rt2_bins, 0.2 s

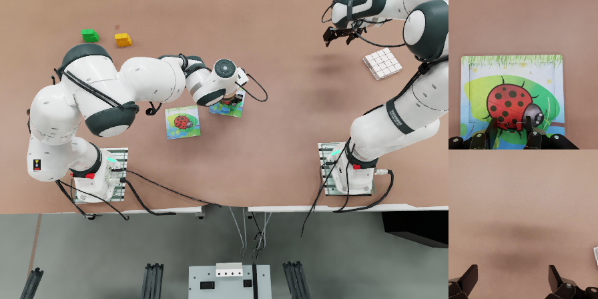R 488 -515 122, 0 0 -100, 7 -100 0, 89. L 275 -24 31, 17 -3 -99, -22 -98 -1, 39. Camera -300 -1 1165, 30 0 -96, -3 -100 -1

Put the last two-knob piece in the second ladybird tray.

0 128 128 129 128 128 128 0 128 128 128 128 128 128 173
